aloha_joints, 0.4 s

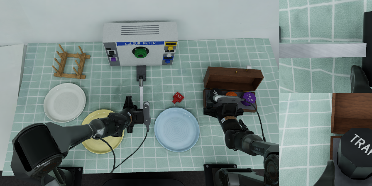R joints -1 83 -8 2 -35 -4, 289 -305 69, 80 -4 -59, -5 -100 0, 65. L joints -53 102 -44 65 17 -23, 263 32 33, 48 -23 -85, -87 -1 -49, 18. Camera 3 -5 858, 38 2 -92, 0 -100 -2
[-0.932, 1.774, -0.773, 1.127, 0.293, -0.400, 0.18, -0.009, 1.451, -0.142, 0.043, -0.607, -0.075, 0.65]

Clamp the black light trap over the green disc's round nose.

[-0.932, 1.777, -0.772, 1.111, 0.284, -0.389, 0.00, -0.015, 1.646, -0.196, 0.025, -0.769, -0.053, 0.66]
